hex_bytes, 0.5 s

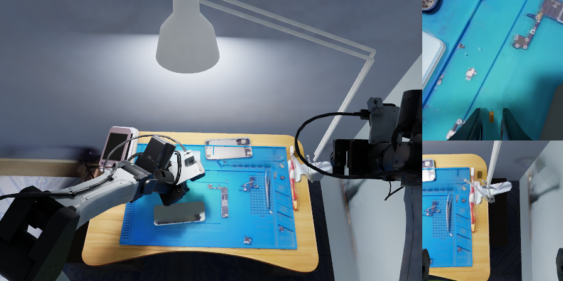R 291 566 274, 2 89 46, 100 0 -4, 98. L -71 842 323, 45 87 22, 44 1 -90, 18. Camera 864, 0 87 49, 100 0 0

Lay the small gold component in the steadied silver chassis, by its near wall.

8008008008008008000007B08108517DE7C1802D03
